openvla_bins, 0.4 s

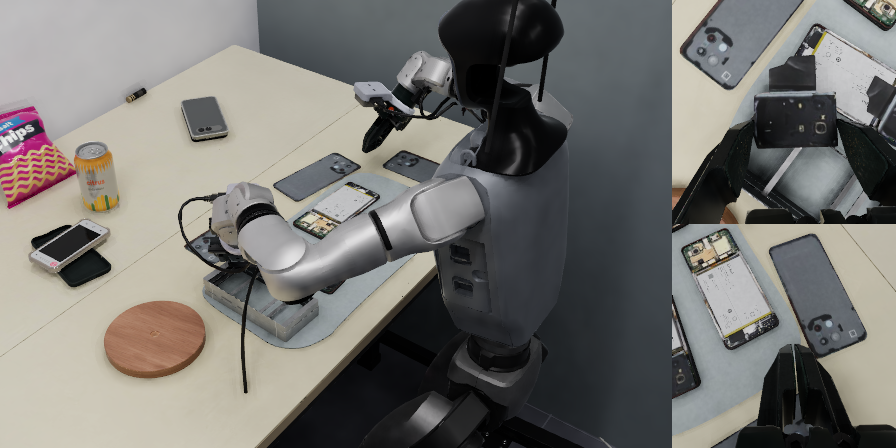R 57 -140 1573, -58 77 26, -40 -55 74, 2. L -135 50 1344, 4 36 93, 100 0 -4, 66. Camera 910, 0 -79 -61

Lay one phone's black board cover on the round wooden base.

128 128 128 128 128 128 4 83 163 79 127 63 79 185
